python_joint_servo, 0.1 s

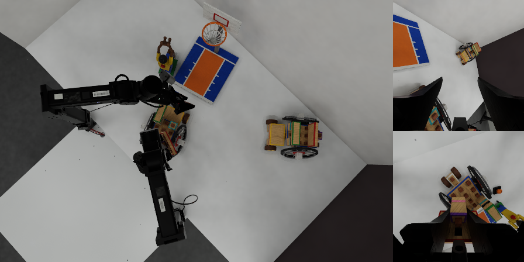R joints 58 88 95 -82 6 -103, 186 -47 192, 16 17 -97, 31 93 21, 31. L joints -36 90 84 -23 11 -51, 372 -8 266, 56 -66 -49, -12 -66 74, 75. Camera 244 -179 1233, 8 7 -99, 71 -70 0
right.servo_j([1.017, 1.543, 1.653, -1.425, 0.098, -1.801])
right.gripper.move(0.031)
left.servo_j([-0.631, 1.574, 1.465, -0.396, 0.197, -0.894])
left.gripper.move(0.075)

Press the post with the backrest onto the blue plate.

right.servo_j([1.131, 1.570, 1.643, -1.389, 0.233, -2.151])
right.gripper.move(0.000)
left.gripper.move(0.076)
